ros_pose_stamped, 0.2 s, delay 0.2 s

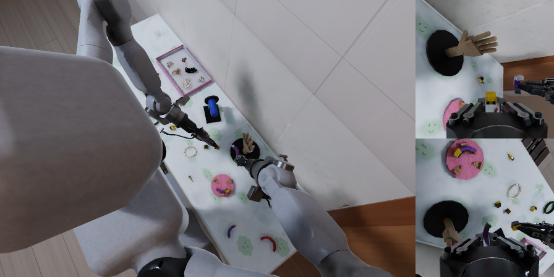R 365 -13 225, 9 56 -83, -64 67 38, 9. L 322 83 200, 39 -78 -48, 7 -50 86, 18. Camera 107 -174 1105, 21 31 -93, 83 -56 0
right_pose: {position: {x: 0.3653, y: -0.0135, z: 0.2250}, orientation: {x: -0.316, y: 0.902, z: 0.260, w: 0.139}}
right_gripper: {position: 0.0088}
left_pose: {position: {x: 0.3220, y: 0.0828, z: 0.1996}, orientation: {x: 0.851, y: 0.129, z: 0.159, w: 0.483}}
left_gripper: {position: 0.0184}

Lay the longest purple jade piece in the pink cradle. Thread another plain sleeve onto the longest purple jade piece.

right_pose: {position: {x: 0.3651, y: -0.0135, z: 0.2249}, orientation: {x: -0.315, y: 0.902, z: 0.261, w: 0.139}}
right_gripper: {position: 0.0000}
left_pose: {position: {x: 0.3210, y: 0.0477, z: 0.2291}, orientation: {x: 0.823, y: 0.172, z: 0.167, w: 0.515}}
left_gripper: {position: 0.0000}
